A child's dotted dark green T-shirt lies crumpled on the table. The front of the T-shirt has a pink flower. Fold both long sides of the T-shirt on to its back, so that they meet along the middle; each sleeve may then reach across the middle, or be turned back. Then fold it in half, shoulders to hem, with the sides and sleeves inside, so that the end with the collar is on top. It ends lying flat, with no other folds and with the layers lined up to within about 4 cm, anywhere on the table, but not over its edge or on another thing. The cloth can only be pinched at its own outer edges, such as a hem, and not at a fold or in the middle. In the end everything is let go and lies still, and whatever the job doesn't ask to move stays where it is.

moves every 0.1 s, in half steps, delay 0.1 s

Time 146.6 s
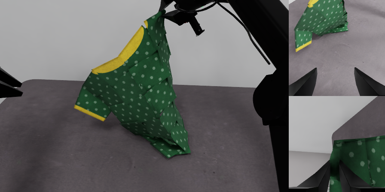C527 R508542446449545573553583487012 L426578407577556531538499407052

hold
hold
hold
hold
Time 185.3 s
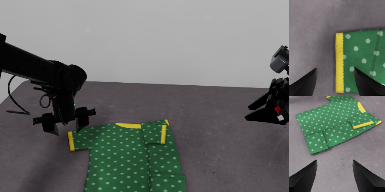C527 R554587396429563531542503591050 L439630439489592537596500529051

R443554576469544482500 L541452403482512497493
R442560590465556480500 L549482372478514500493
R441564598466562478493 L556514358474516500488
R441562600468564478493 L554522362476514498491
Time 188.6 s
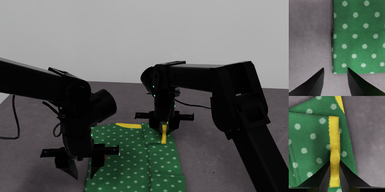C527 R513635446504594534600499491012 L461627388499599512600500506032

R498500500500500500489
R498500500500500500489
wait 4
R486470497500498504490
R470440496502498506490
R472408496503498510490
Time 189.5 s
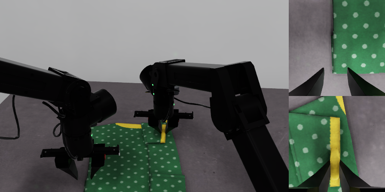C527 R512631446504594534600500491012 L461627388499599512600500506032

R483396493501500512490
R512392493503500512490
R530394494505500512490
R556398496505500510490
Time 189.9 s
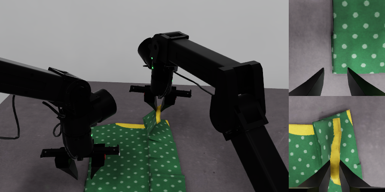C527 R510610446496592538599508491012 L461627388499599512600500506032

R574400501507500510490
R596454501498498504490
R606502502492496499490
R603544507492494497490
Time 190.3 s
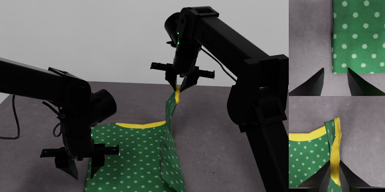C527 R525599447493592539599512489012 L461627388499599512600500506032

R595558509494492498490
R579562512500492500490
R569564513502494502490
R553560512504494502490
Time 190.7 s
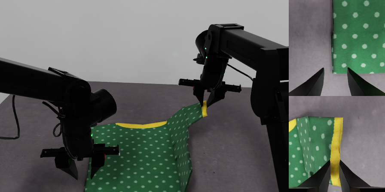C527 R544613447496595532599508489012 L461627388499599512600500506032

R545556513506494502490
R537546511506494502490
R531538512506496502490
R525534510506496502490
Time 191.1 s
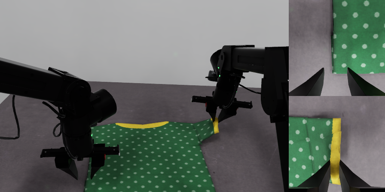C527 R554626448496595532599508490012 L461627388499599512600500506032

R521534509504496502490
R511518507504496504540
R504506506504498502540
R498498502502498502530
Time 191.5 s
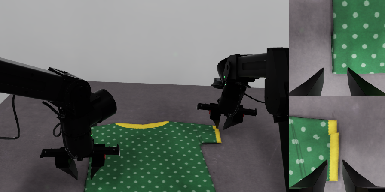C527 R557631449495594533599508491041 L461627388499599512600500506032

R496496502502498502510
R496496502
R498496502
R496496500
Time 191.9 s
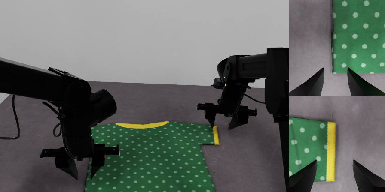C527 R557631449495594533599508491050 L461627388499599512600500506032

R498496500
hold
R500496500
hold
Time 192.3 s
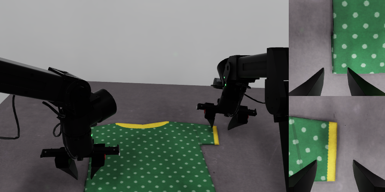C527 R557631449494594534599509492050 L461627388499599512600500506032

hold
hold
R494472478496498498500
R489446457490496497500
R476442421486492495500
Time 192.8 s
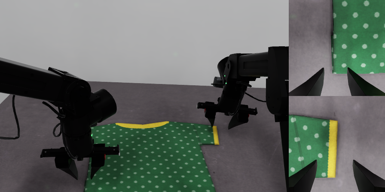C527 R556627447494594533599509492050 L461627388499599512600500506032

R470458394483492493500
R469484376481492491490
R469496376481494491490
R471508378481494493488
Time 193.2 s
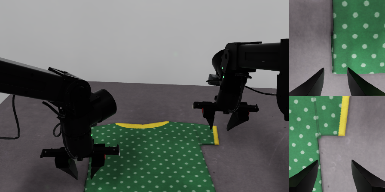C527 R550619427495597524600505499044 L461627388499599512600500506032

R471514378483496493492
R474520386483496493494
R474524396485496493500
R480528413488498495500
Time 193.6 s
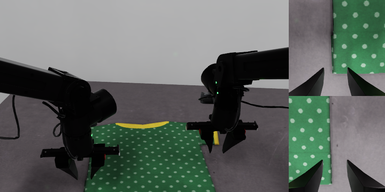C527 R544622404498599513600502504033 L461627388499599512600500506032

R485528429490500495500
R493516462496502496500
R499504488
hold
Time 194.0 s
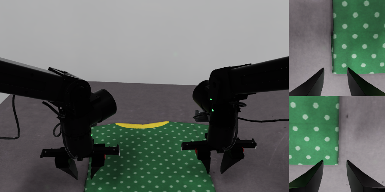C527 R541626393499600507600500506033 L461627388499599512600500506032

hold
R504500498
R504500498
hold
